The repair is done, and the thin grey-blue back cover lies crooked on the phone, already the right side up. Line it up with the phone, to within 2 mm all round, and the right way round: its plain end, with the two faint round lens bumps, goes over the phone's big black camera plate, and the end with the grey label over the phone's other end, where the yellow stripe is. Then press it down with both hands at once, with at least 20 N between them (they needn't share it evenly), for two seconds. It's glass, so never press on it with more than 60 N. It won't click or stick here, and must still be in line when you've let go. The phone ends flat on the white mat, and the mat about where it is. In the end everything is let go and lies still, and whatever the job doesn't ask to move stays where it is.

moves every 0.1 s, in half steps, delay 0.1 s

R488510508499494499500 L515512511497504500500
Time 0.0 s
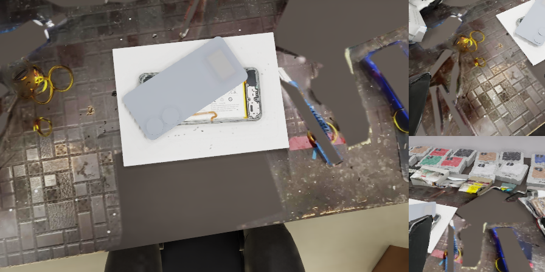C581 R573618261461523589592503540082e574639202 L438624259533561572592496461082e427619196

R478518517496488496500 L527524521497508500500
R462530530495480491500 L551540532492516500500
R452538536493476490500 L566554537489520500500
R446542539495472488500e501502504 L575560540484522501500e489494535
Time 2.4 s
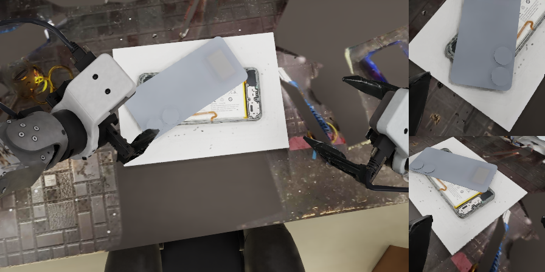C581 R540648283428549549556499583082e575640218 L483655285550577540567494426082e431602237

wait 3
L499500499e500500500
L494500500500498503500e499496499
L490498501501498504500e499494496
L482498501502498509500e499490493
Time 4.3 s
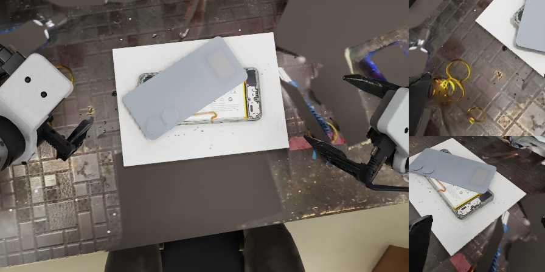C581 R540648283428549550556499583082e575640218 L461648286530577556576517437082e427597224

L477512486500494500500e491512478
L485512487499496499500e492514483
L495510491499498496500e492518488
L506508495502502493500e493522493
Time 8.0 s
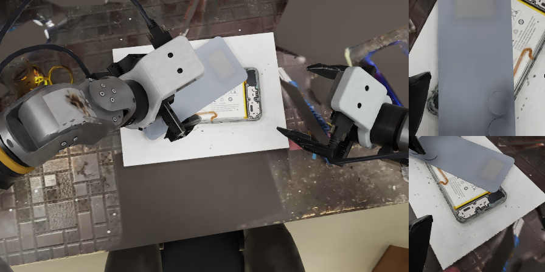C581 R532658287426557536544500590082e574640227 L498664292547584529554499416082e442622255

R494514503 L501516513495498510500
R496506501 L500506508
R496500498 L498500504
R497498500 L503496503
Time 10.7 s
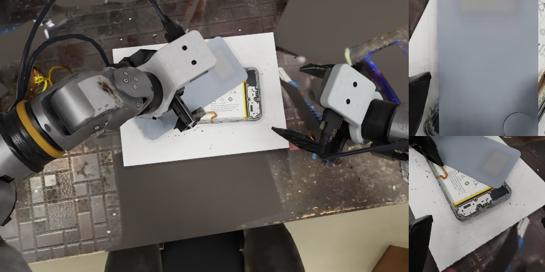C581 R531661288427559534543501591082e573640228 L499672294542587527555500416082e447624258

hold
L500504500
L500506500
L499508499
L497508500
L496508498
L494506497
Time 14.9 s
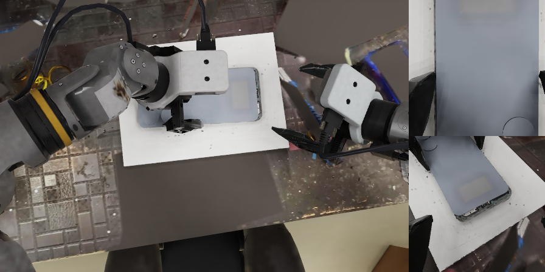C581 R531661288427559534543501591082e573640228 L503672291550586502506499400074e450619260

L504496502
L506496500
L504496502
L503496500
L503496500
L503496500
L501496501
L501496501
L501496501
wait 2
L503500503
L504504502503500500500
L504502502
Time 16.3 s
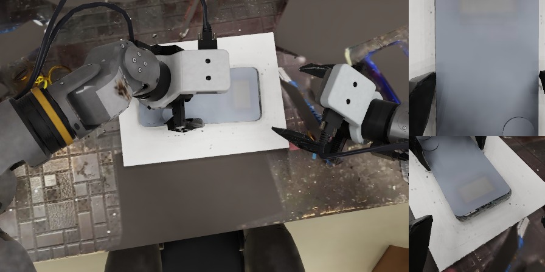C581 R531661288427559534543501591082e573640228 L504672291551586502505499400074e450619261

hold
hold
hold
L500504500
L499504499
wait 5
L496502501
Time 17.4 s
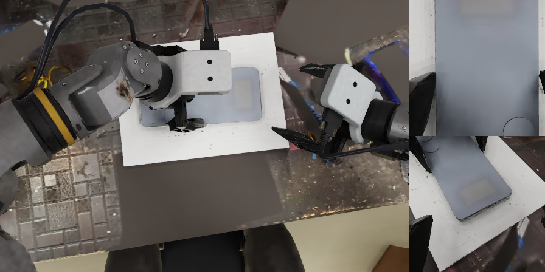C581 R531661288427559534543501591082e573640228 L504672291551586503505500400074e450619261

hold
hold
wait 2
L500500500500502500514
L500502500500500500509
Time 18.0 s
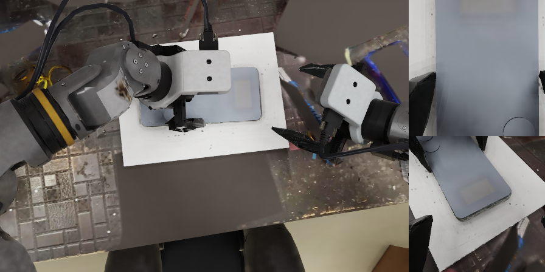C581 R531661288427559534543501591082e573640228 L504672291551586503505501400075e450619261

L501500499500500500506
hold
L503496500
L503496500
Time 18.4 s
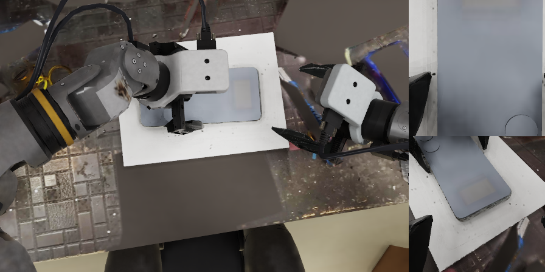C581 R531661288427559534543501591082e573640228 L504673292550586503506500400081e450619260

R490504504499500496489 L503490500
R479510506495500491489 L503484500
R464520508492498486475 L497482500500502500493
R459528508490500480480 L490480501500500500493
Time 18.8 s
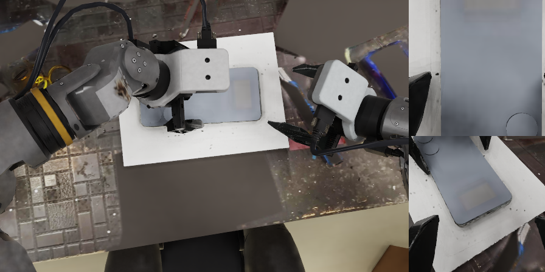C581 R528661289428561533542500591067e572640231 L503671292550586504505502400080e449618260

R459532508490500477473 L479484501499500499478
R460534507488500475482 L470490500499500499481
R467534506490500480479 L467494500501502499472
R473534506489502483487 L465498497500502500480
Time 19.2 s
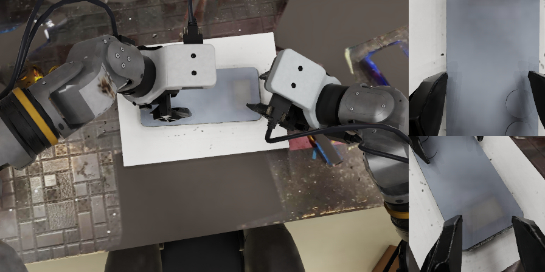C581 R519665291436572528540500592030e568640240 L498669292550586504506501400048e446617259

R479532506491502484484 L463502496500502500472
R479528506494502484489 L463502498500502500481
R490524504495502488494 L475506499500502500486
R499520501496502493500 L485508498500502500494
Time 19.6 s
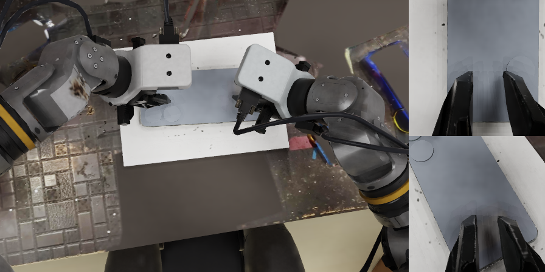C581 R515669292442577525541500591015e564640244 L492669292550586503505501400018e443616257

R504514502 L492510500
R500508503 L494510500
R499504501 L497508500
L499506501
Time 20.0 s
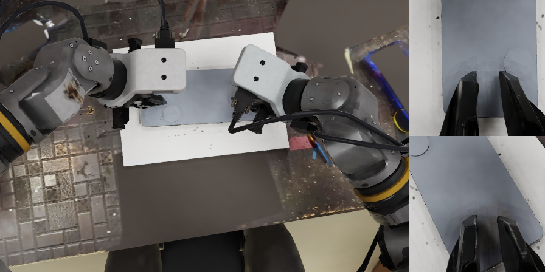C581 R516671292443578525541501591015e563640244 L492670291551586502504500400015e442616256

hold
hold
hold
hold
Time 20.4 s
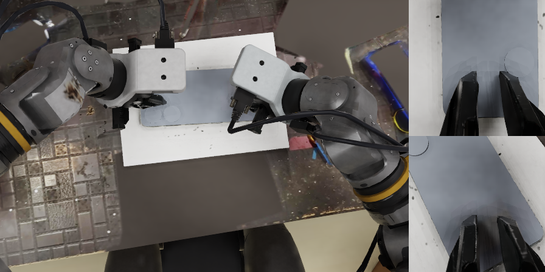C581 R516671292443579525541501591015e563640244 L491670291551586502504500400015e442617256

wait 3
R501504499 L497502497
R504508496499502499500 L494506497497498503500
R506510495496502498500 L493508495
R506508495 L492508497
R509514492493504495500 L490514493497498506500
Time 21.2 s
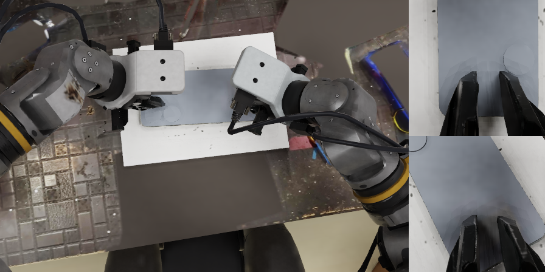C581 R516672292444579525542501591015e563640244 L491672291550587502505499400015e442617256

R515522489490506495500 L483522491494496508500
R519532485485508492500 L478530488491494511500
R523540481482508492500 L474538483488494514500
R522538480483508491500 L477536483490494512500
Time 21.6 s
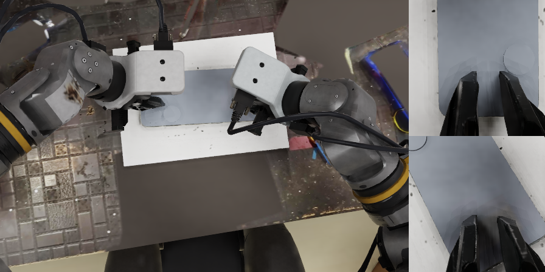C581 R516672292444579525542501591015e563640244 L491672291550587502505499400015e442617256

R522536483485508492500 L478532485491494511500
R521534481485508492500 L478532485491494511500
R522534483485508492500 L478532485491494511500
R522534483485508492500 L478532485491494511500
R521534481485508492500 L478532485491494511500
R522534483485508492500 L478532485491494511500
R522534483485508492500 L478532485491494511500
R522534483485508492500 L478532485491494511500
R522534483485508492500 L478532485491494511500
R521534481485508492500 L478532485491494511500
R522534483485508492500 L478532485491494511500
R522534483485508492500 L478532485491494511500
R522534483485508492500 L478532485491494511500
R522534483485508492500 L478532485491494511500
R522534483485508492500 L478532485491494511500
R522534483485508492500 L478532485491494511500
R521534481485508492500 L478532485491494511500
R522534483486508491500 L478532485491494511500
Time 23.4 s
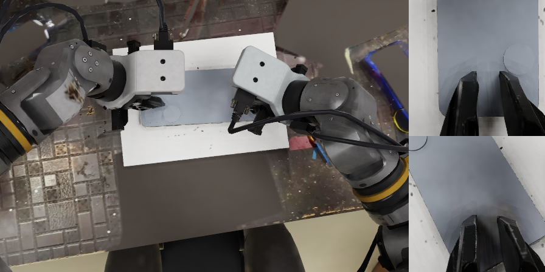C581 R516672292444579524542502591014e563640244 L491672291550587501504499400015e442617256

R522534483486508491500 L478532485491494511500
R521534481485508492500 L478532485491494511500
R522534483485508492500 L478532485491494511500
R522534483485508492500 L478532485491494511500
R521534481485508492500 L478532485491494511500
R521534481485508492500 L478532485491494511500
R522534483486508491500 L478532485491494511500
R522534483486508491500 L478532485491494511500
R522534483485508492500 L478532485491494511500
R515524486490506495500 L485522489494496508500
R509512492494504497500 L492510494496498504500
R504502499499502499500 L499502499499500501500
R499496501501500501500 L503494503501500499500
R497494503503498500500 L504494502501500499500
R497492503504498502500 L503492503503500497500
R497484503 L500484503
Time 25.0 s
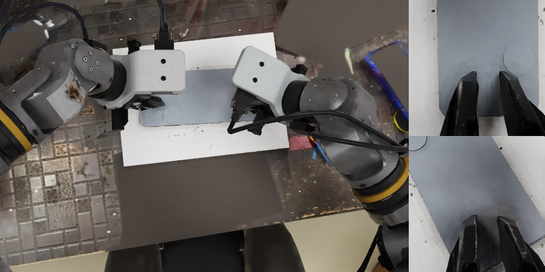C581 R516672292444579524542501591014e563640244 L491672291550587501504499400015e442617256

R500476503 L498476504
R515466505501500501519 L487464501501500499519
R527456503501500501519 L477454499501500499519
R538450503500500503537 L463450498501500499536
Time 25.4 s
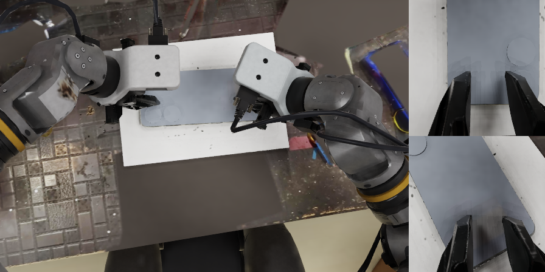C581 R518668293445579526542499591027e564638245 L488668292549587504506501400028e441615255

R542448502500500503528 L461448496500502497527
R541454503500500503530 L463454496500502497529
R534460501500498503517 L470460497500502497518
R523470501500498503515 L480472499500502497515
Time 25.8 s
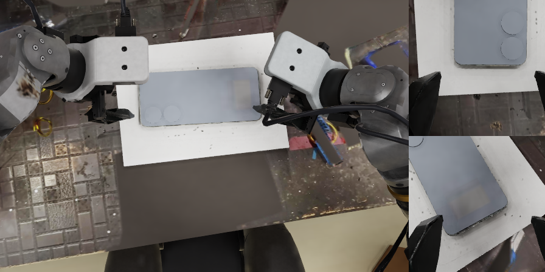C581 R526661293445579526542499591070e569634245 L481661291549587503506500400071e437610251

R515478502500498503508 L487478501501502499507
R508486503 L494486503
R506490503 L497488503
R501492501 L500492503
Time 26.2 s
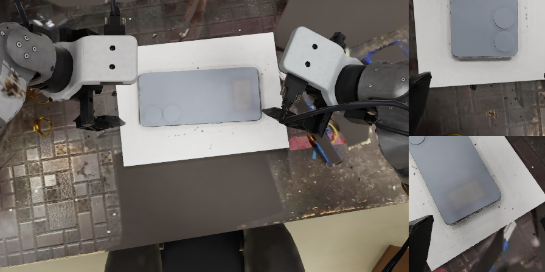C581 R528658293444579525541500591081e571632244 L479658290550587501504499400081e435609250

R503494503 L500492503
R501494501 L500492503
R501494501 L501492504
R501496501 L500494503
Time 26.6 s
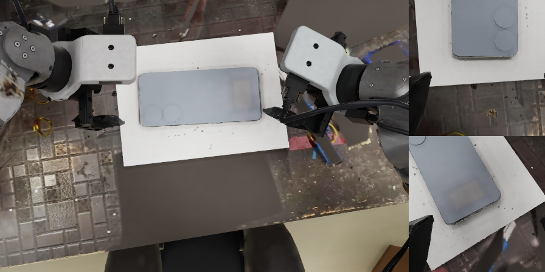C581 R528657293444579525541500591081e571632244 L479658291550587502505500400081e435609250

hold
hold
hold
hold
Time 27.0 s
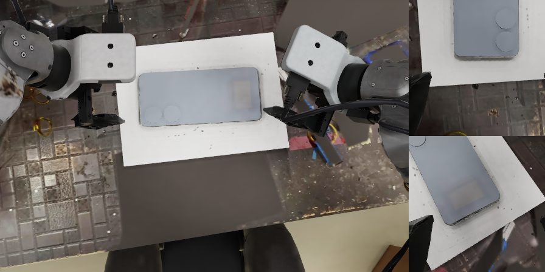C581 R528657293444579526541500591081e571631244 L479657291550586503505500400081e435609250

hold
hold
hold
hold
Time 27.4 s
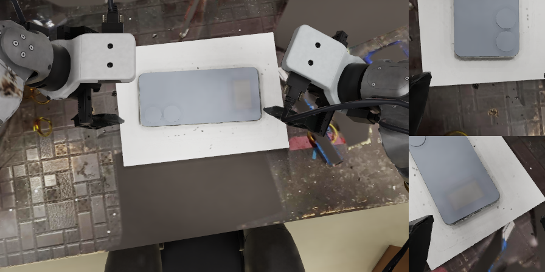C581 R528657293444579526541500591081e571631244 L479657291550586503505500400081e435609250

hold
hold
hold
hold
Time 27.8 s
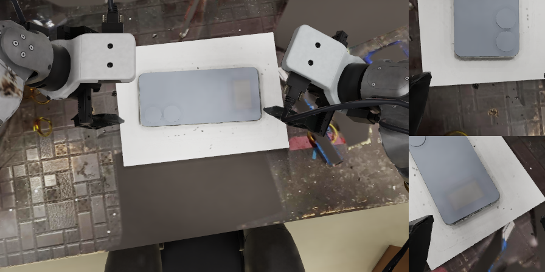C581 R528657293444579526541500591081e571631244 L479657291550586503505500400081e435609250

hold
hold
hold
hold
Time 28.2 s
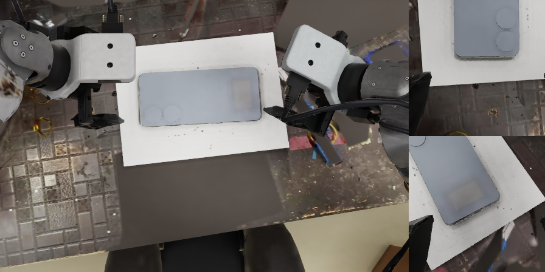C581 R528657293444579526541500591081e571631244 L479657291550586503505500400081e435609250

done
